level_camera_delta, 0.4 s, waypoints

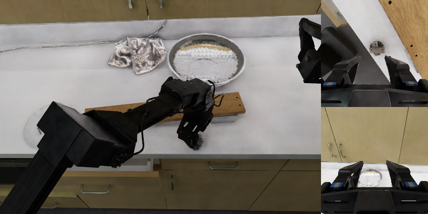R 246 231 335, -8 -7 99, 100 -1 7, 65. L 74 651 383, -1 100 -2, 54 2 84, 65. Camera 715, -4 79 61, 100 6 0

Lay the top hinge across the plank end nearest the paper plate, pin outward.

R500500500 L506487506503499498500
